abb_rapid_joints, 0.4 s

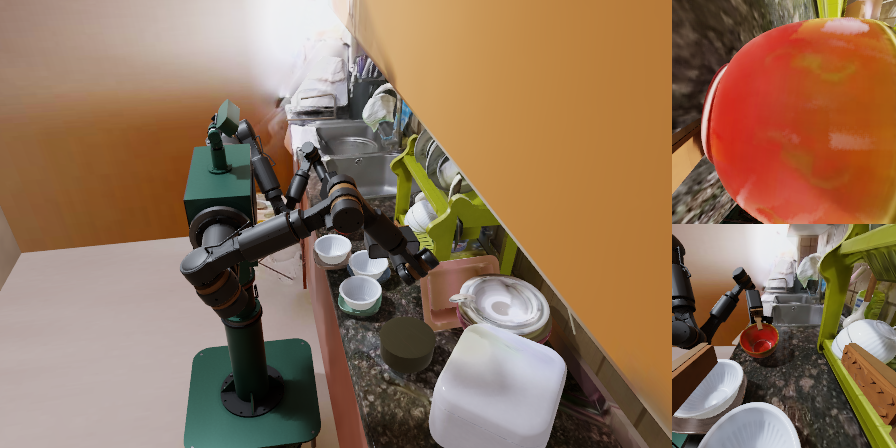R joints 24 87 88 74 -95 -87 40, 465 -87 205, 1 99 -11, 100 -1 0, 72. L joints -114 -127 63 -134 -34 135 -28, 391 212 55, 28 -87 -41, 12 -39 91, 72. Camera 148 -1307 1066, 12 82 -57, 99 -14 0
T_ROB_R: MoveAbsJ [23.7,87.5,88.3,74.0,-95.5,-87.2,39.7], vmax, fine, tool0;
T_ROB_R: g_MoveTo 72.0;
T_ROB_L: MoveAbsJ [-114.4,-127.0,63.4,-133.9,-34.3,135.1,-28.1], vmax, fine, tool0;
T_ROB_L: g_MoveTo 72.0;

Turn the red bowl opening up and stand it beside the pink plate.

T_ROB_R: MoveAbsJ [23.8,87.7,88.4,74.0,-95.5,-87.0,39.8], vmax, fine, tool0;
T_ROB_L: MoveAbsJ [-114.9,-125.9,61.8,-134.2,-36.0,136.3,-28.8], vmax, fine, tool0;
